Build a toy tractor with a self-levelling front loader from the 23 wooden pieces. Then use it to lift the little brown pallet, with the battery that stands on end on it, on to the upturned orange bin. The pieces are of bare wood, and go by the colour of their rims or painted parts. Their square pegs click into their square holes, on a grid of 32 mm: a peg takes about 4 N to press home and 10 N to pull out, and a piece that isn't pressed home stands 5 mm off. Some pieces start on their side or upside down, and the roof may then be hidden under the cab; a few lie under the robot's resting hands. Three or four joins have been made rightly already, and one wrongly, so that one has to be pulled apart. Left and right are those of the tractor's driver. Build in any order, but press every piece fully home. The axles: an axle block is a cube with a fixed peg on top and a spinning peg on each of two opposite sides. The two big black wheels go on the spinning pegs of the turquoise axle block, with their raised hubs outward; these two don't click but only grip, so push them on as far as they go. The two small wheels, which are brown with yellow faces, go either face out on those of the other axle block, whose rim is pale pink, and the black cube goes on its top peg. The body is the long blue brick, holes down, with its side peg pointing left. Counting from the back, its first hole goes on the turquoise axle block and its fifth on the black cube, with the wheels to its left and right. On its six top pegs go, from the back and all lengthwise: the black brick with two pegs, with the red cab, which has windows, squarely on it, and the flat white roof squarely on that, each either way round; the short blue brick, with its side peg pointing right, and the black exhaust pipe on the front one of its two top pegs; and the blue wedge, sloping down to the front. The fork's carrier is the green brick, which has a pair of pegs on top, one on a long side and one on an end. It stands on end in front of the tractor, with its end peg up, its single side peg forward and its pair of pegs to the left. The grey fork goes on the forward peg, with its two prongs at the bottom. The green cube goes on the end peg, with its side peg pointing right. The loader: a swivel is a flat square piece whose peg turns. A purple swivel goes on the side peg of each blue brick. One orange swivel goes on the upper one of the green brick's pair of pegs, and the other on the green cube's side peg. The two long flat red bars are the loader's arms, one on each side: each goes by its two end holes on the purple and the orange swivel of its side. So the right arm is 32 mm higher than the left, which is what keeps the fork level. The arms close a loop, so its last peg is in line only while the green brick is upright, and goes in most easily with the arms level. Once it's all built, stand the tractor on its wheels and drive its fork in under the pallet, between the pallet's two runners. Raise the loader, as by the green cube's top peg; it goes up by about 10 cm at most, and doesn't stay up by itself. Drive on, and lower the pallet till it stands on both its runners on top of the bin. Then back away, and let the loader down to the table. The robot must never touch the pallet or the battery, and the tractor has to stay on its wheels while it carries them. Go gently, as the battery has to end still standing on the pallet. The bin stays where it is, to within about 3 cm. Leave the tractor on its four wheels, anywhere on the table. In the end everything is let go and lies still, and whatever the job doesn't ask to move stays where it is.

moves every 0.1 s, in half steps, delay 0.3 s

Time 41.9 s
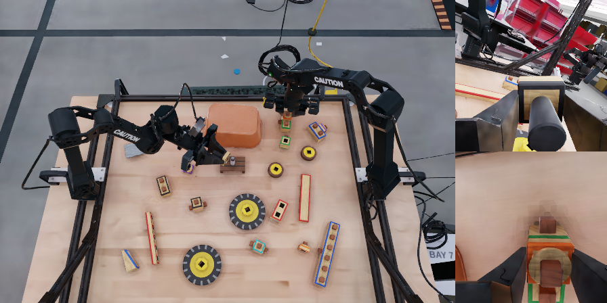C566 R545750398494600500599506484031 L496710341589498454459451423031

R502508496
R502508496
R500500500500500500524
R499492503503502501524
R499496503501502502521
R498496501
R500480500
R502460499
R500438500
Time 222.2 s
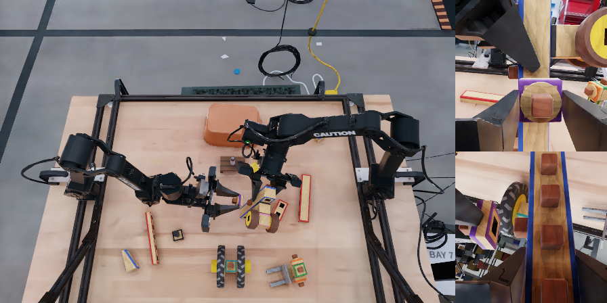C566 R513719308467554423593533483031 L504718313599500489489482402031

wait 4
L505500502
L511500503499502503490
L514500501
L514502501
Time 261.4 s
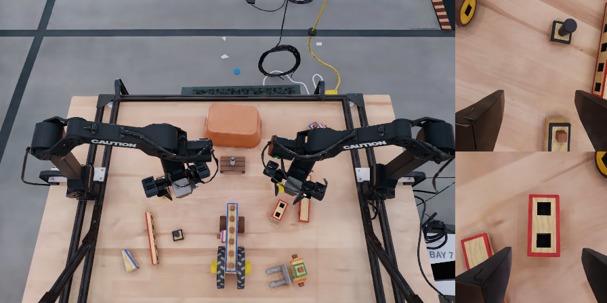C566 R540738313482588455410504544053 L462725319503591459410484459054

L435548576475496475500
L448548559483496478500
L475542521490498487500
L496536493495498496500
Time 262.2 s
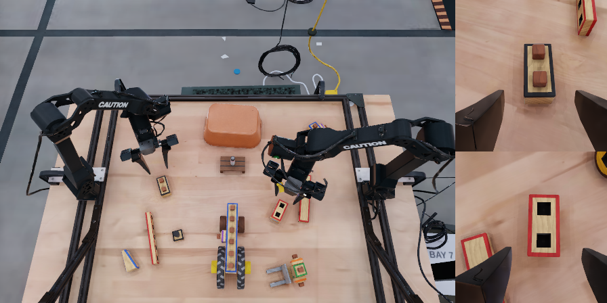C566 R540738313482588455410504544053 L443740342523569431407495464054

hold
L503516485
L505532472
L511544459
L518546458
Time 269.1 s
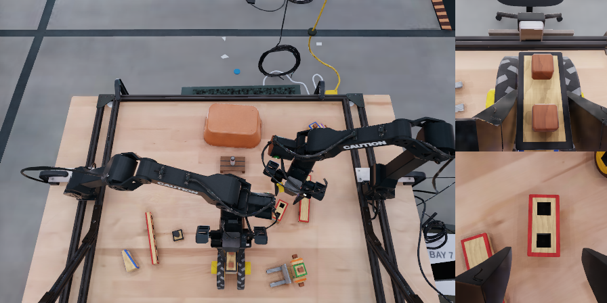C566 R540738313482588455410504544053 L501723270497568427400494499032

L498512501
L498514501
L498516501
L499518503504500502490
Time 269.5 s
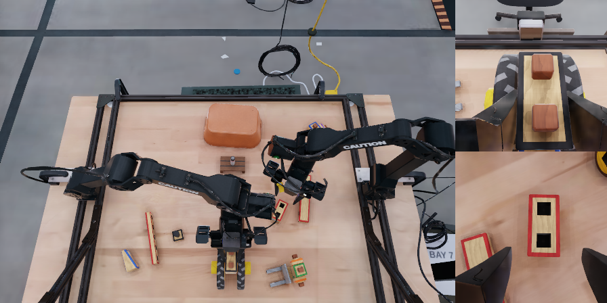C566 R540738313482588455410504544053 L501724270497568427400494499032

L498520504
L498520504
L497518502
L498512504
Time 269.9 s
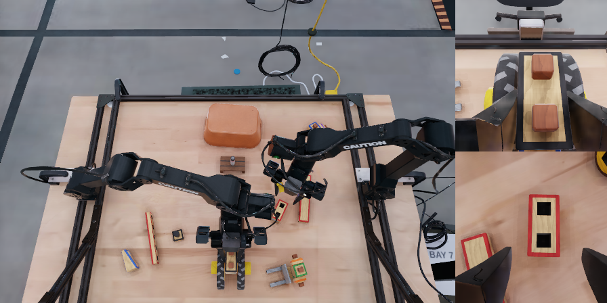C566 R540738313482588455410504544053 L501725270497568427400494499032

L497514502
L497514502
L498512501
L497514502
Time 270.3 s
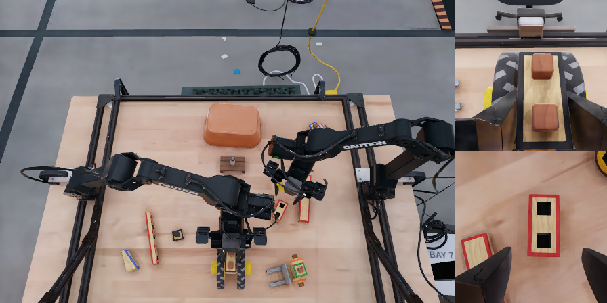C566 R540738313482588455410504544053 L501725270497568427400495499032

L497512502
L498512501
L497514502
L497512502
L498514504
L499512503
R497520490 L498514501
R491538480 L498512501
R486552471 L498512504
R483558470 L498512504
R486548476 L497514502
R488534484 L497512502
R493516492 L497514502
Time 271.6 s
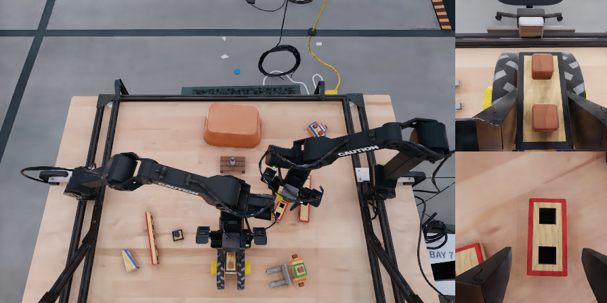C566 R538746308482588455410504544053 L501725270497568427400495499032

R498506497 L498512501
L498512501
L498512504
L498514504
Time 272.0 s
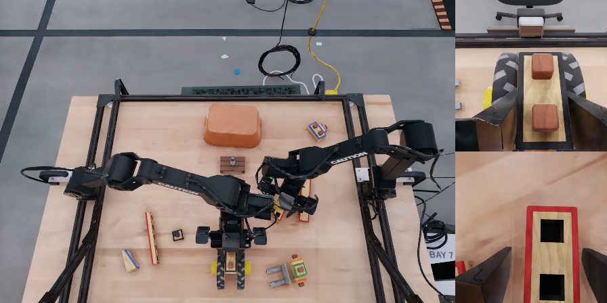C566 R537752305482588455410504544053 L501725270497568427400495499032

L498512504
L497512502
L497514502
R500498500500500500460 L499500498500500500514
R502500499500500500460 L501488497496500498508
R500500500499500498460 L501494497497500499507
R500500500500500500470
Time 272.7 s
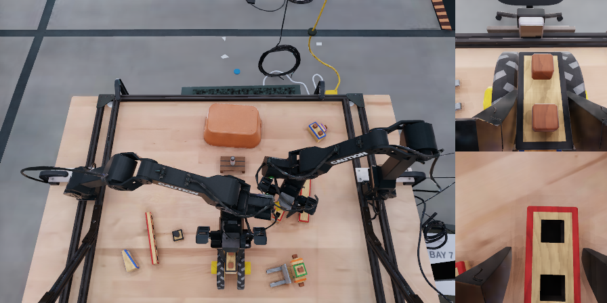C566 R537752305482588456410504544048 L501725270497568427400495499032

R500500500500500500470 L500480512
R500500500500500500470 L499462523
R503480501 L504438551494488494500
R502460499 L505426573490478490500
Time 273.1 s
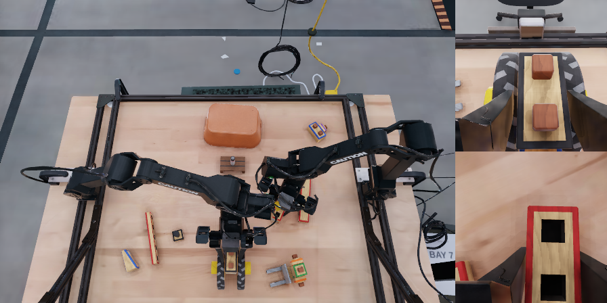C566 R537752305482588455410504544031 L502725270497568427400495499040

R496436500521502509490 L515444600475458480500
R494422501544504517490 L523466613462442473500
R485418502559510531490 L523488618451440470500
R481422504559514540490 L527490620449446467500
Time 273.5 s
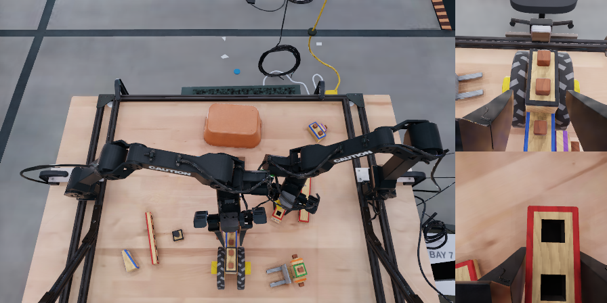C566 R537747305482588457410503544031 L502712282509564423401500488040

R478426501553518548490 L530496621451458466500
R476426502546522552490 L536500624454468464500
R478436501532522549490 L547502586466480473500
R478440498522518543490 L554506547480490481500
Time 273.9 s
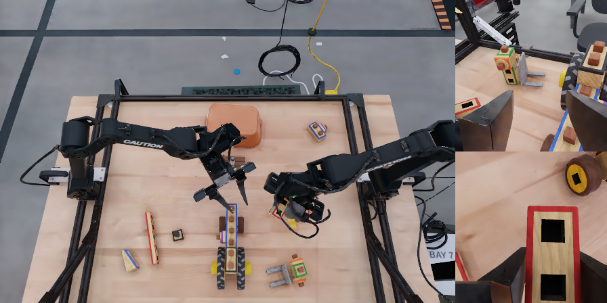C566 R533733306460591493416466543031 L508709307552531420415510448040

R481452499513514532490 L547502501491498492500
R486462496507508521490 L533506481
R492480502503506510490 L517502481
R497492499 L505502493
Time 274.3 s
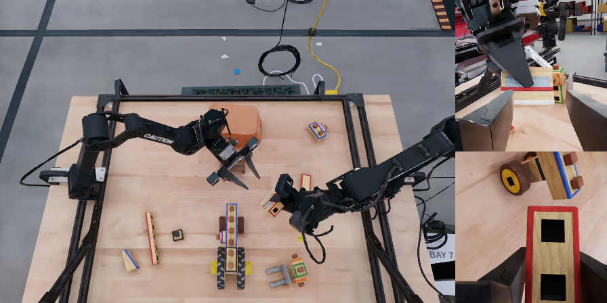C566 R527721307434573518438434542031 L517709322565505424425511435040

hold
hold
hold
hold
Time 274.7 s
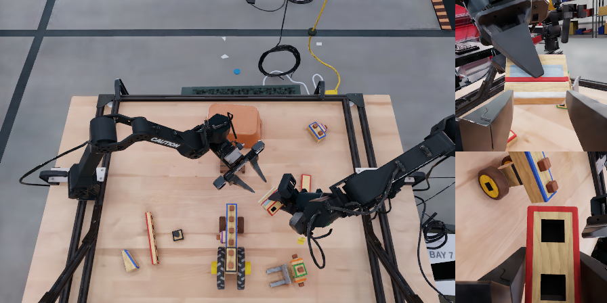C566 R525717307430568522444429542031 L521709320566503425425511435040

L514504485501500502540
L529502465501500502540
L540500452500500500528
L545502454500500500508
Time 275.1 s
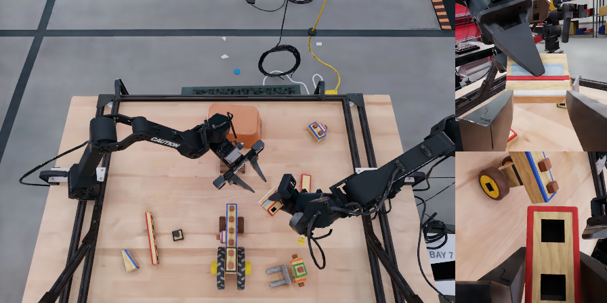C566 R525717306430568522444429542031 L521710320565504424425511435045

L537502463
L527500471
L513500486
L504500495
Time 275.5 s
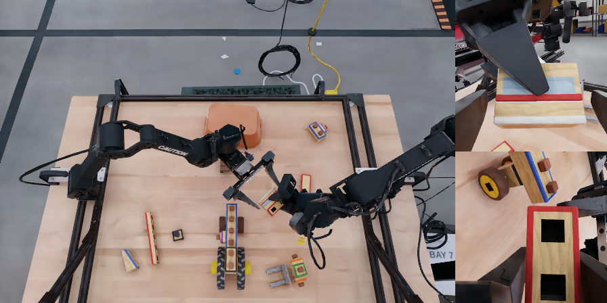C566 R525717306430568522444429542031 L528710311565505424424511436079

hold
hold
L501498502500498500460
L501498502498498501460
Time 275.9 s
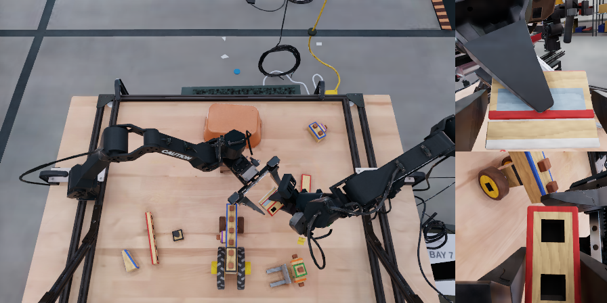C566 R525717306430568522444429542031 L531711308565505424424511436079

L500502500498500501460
L500500500500500500460
L501500497500500500460
L500498500500500500460
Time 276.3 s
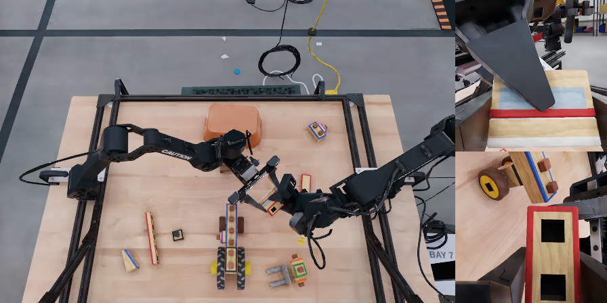C566 R525717306430568522444429542031 L531711308565505424424511435063

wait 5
R500500500501500502516
R500500500498498501516
R499502503500500500514
hold
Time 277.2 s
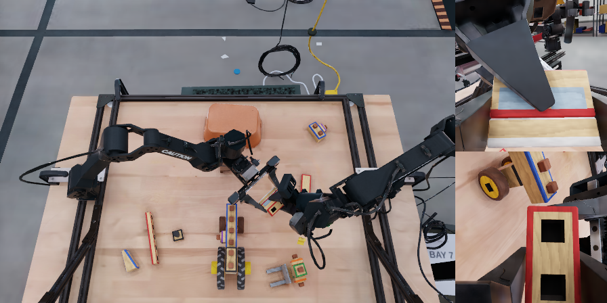C566 R525717306430568522444429543031 L531711308565505424424510435063

hold
hold
hold
hold
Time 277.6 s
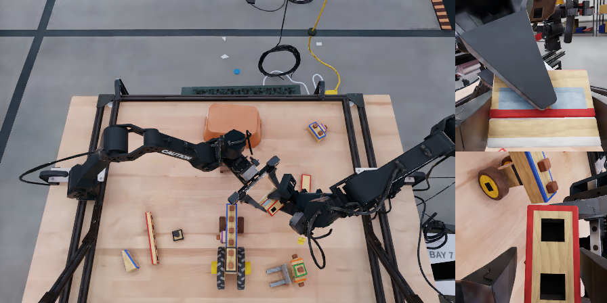C566 R525717307430568522444428542045 L531711308565505424424510435063

hold
R516488496
R529476490
R553458488492504498500
R569448488483510494500
R575460503461526488500 L490496487512496493490
R572478517447536484500 L481486474522492485490
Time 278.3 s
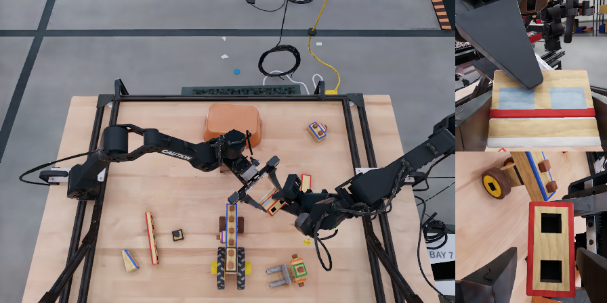C566 R529714305430568522444429543045 L531711308565505424424510435063

R564496528439544482500 L470482459544490475490
R556502530439544482500 L464482453561490470490
R548508532444544483500 L464480453575494469490
R547510533447542484500 L465486455580496471490
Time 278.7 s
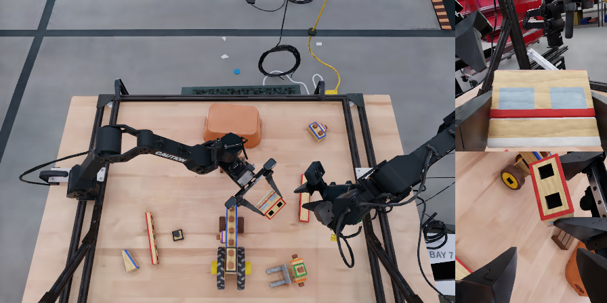C566 R543707306440579514450449570045 L528709305568509427427522435063

R541512532455536486500 L468486460583502472490
R536512530464532488500 L473490465584506473490
R527514524473522490500 L473490465584512478490
R523512521482516492500 L474488466585514480490
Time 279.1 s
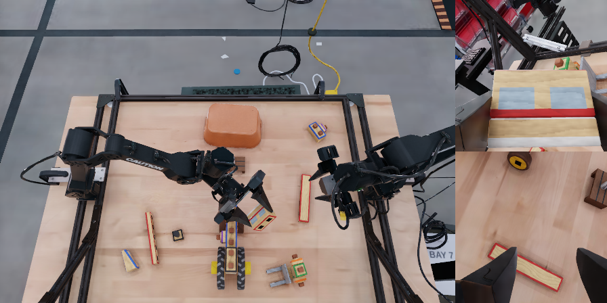C566 R552707312452588499472486595045 L520704295573529438438565457063

R513506511491508496500 L475490468584516482490
R505502504 L475492468583520485490
L473492469582524486490
L473494469583526488490
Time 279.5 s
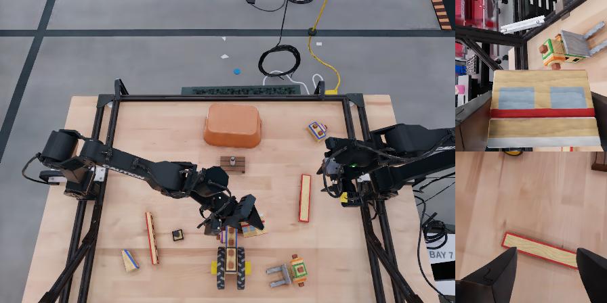C566 R557708317457590491487504599045 L514701286573549453448585509063

L473496469582530490490
L472496467581532493490
L471500466580532496490
L470504464579532497490
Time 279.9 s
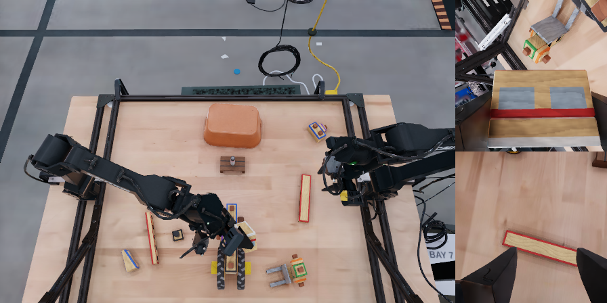C566 R557709317457590490487505599045 L508700278572564472463569563063

L472516467568530498490
L477526472559528499490
L489532485537518500490
L497534495521510500490
